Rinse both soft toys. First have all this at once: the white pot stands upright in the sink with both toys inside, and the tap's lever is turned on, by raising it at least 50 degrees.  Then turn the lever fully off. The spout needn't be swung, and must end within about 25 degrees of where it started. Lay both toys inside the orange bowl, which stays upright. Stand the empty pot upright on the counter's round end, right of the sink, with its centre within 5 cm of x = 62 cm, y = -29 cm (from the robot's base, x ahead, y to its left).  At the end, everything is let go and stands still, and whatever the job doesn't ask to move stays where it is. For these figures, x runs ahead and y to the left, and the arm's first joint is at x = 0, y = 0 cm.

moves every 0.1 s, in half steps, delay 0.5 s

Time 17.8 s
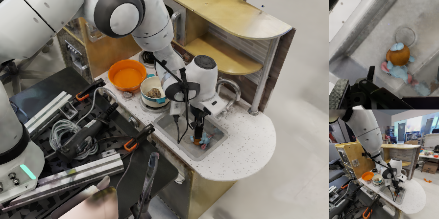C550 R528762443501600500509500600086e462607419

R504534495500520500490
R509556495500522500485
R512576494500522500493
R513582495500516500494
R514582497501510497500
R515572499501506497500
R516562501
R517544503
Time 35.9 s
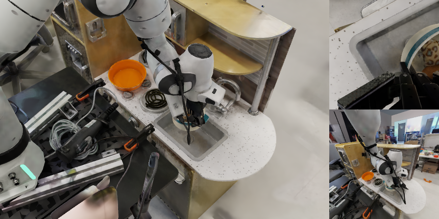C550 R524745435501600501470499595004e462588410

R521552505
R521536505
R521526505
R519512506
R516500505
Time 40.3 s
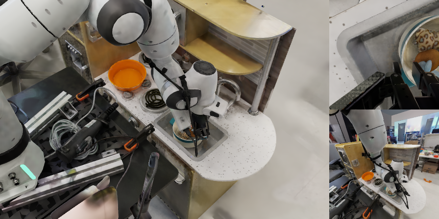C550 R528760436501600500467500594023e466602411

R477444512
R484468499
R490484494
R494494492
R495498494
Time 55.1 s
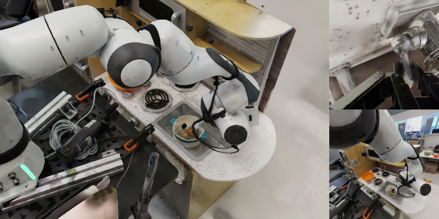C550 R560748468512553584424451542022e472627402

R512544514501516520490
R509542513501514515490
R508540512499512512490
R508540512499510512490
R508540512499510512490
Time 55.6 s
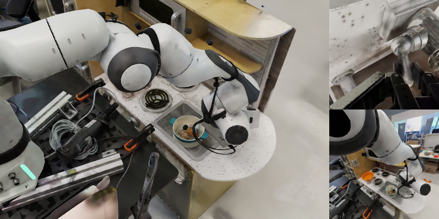C550 R560750469511553584431443545022e472630401

R507538510498510510490
R506534508498506505490
R505526504
R506522504e496530493
R506522504
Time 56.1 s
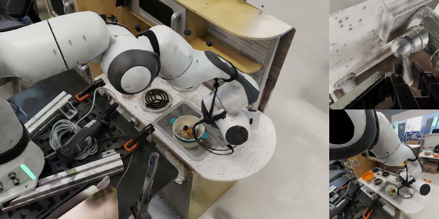C550 R561751470512553584435440547022e472632401

R504518503
R503514501
R503512501
R503512501
R503512501
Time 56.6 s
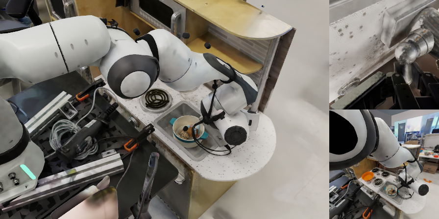C550 R561753471513553584439438549020e471635401

R503512501
R503512501
R503512501
R503512501
R503512501
R503512501
R503512501
R503512501496498497520
R503512501496498497520
R503510501496496497520
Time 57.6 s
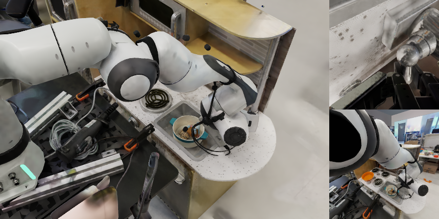C550 R561754471513553584440437549020e471636401

R510502502497498495513
R527482504499496489508
R531476504499496489500
R527472495499496489500
R519470484498498492500
R513470473499498494500
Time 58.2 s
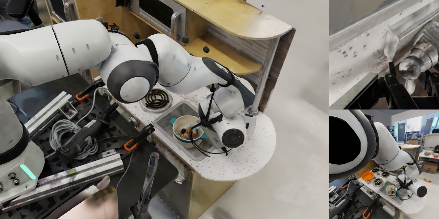C550 R559757471512554584441436549038e471637400

R510464466499498494500
R503456458498496492500
R497450454500494491500
R492444448499492489500
R486440446501490488500
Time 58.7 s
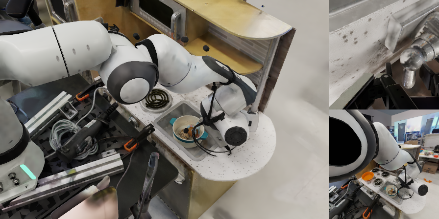C550 R562755471512554583439438549044e471638400

R481442445502492490516
R475444447502494495516
R476448452503494496524
R476450456503496496514
R479456468503496496510
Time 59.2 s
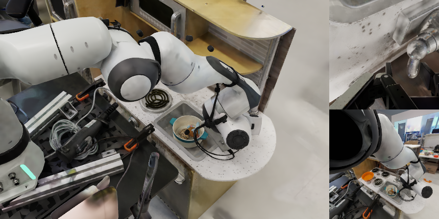C550 R563753465514555583436441550044e473633398

R485460479503496496500
R488462486504496495500
R491464491504496495500
R493466490504496494500
R495466491504496494500
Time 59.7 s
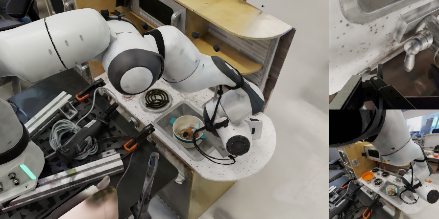C550 R561749457513555583435442549068e474625396

R497470490
R495480491
R495492494
R494502496
R496508500
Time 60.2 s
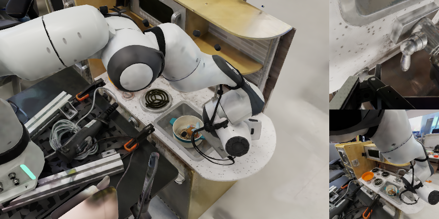C550 R559748456512554583433442548070e475622396

R501508502
R504504503
R505504504
R505504504
R505504504
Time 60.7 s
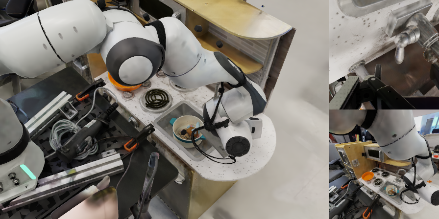C550 R559744455513553584432443546070e475618396

R505504504
R505504504
R505504504
R505504504
R504504503
R501506502
R501506502
R501506502
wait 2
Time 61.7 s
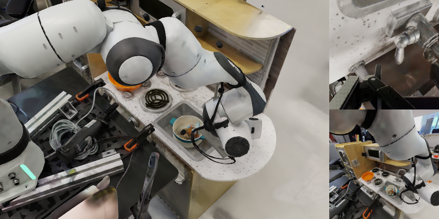C550 R559744455513553584432443546070e475618396

hold
hold
hold
R503508514499502503488
R506516529499502503488
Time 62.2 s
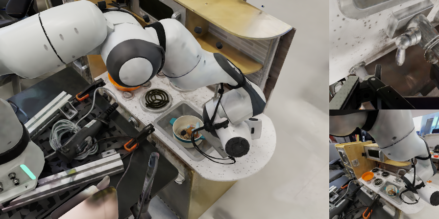C550 R559745455513553584432443546070e475619396

R508528547499502503476
R511536557498502501485
R513540556497502499480
R516538548497502499489
R517534538497502499495
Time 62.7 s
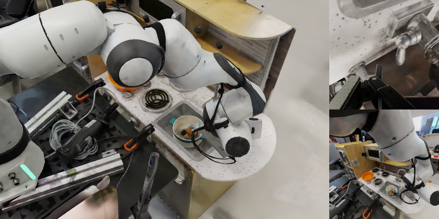C550 R559745456512553584432443546063e475620396

R518530531
R518526527
R517526525
R513520516
R511514508
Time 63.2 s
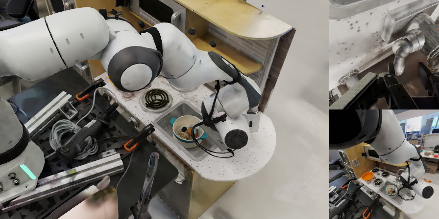C550 R559750466511553584432442546037e473628399

R510510502
R510506497
R509504495
R506506495
R504504495
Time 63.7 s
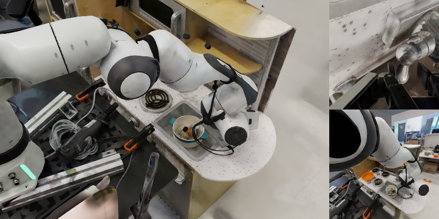C550 R561753471512553584432442546037e471635401

R501504497
R499504498
hold
hold
R497500499500500500487
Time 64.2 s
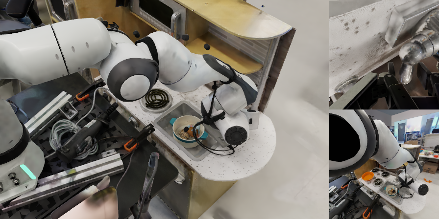C550 R562754471513553584433443547037e471637401

R500498500500500500487
R500498500502500499483
R500498500502500499492
R500498500502500499483
R501498497500500500488
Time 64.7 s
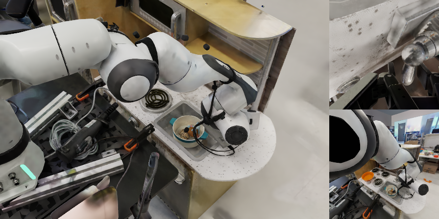C550 R562754471513554583433443547036e471637401

R501498497500500500481
R501498497500500500481
R501500497502504504481
R501504497503506510490
R502506499503510514490
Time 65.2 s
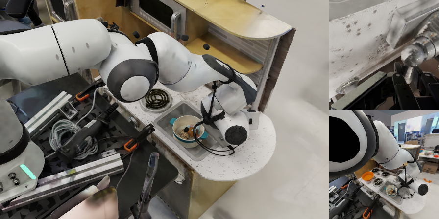C550 R562754471512554583433443547019e471637401

R502508499505512518490
R502510499504514521490
R501512497505514522490
R501514497505514522490
R501516497505514522490
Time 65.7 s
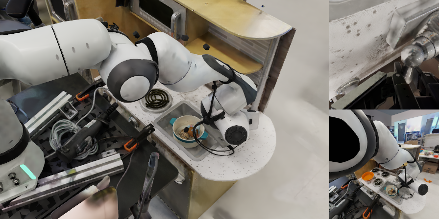C550 R562754471513554583434442547019e471637401

R501516497504512516490
R503514496502510513490
R503514496502508508490
R503514496502508508490
R503516496502506508490
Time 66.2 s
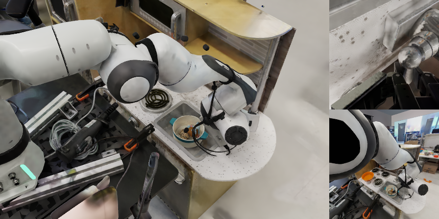C550 R562755471512554583442435550020e471638401

R503516496501506506490
R503514496501506506490
R503514496501506506490
R503514496501506506490
R503514496501506506490
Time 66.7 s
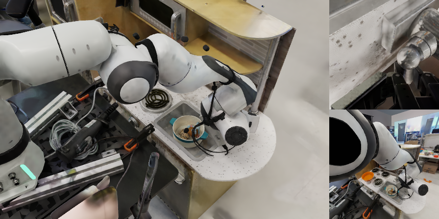C550 R561755472512553584446433551020e471638400

R503514496501506506490
R503516496501506506490
R503516496501506506490
R503516496501506506520
R503516496501506506520
R503516496501506506520
R502512499500504504513
R506498504499496494506
R508486507498490483500
R508476503497486477500
R505474497495482473500
R502472486496486479500
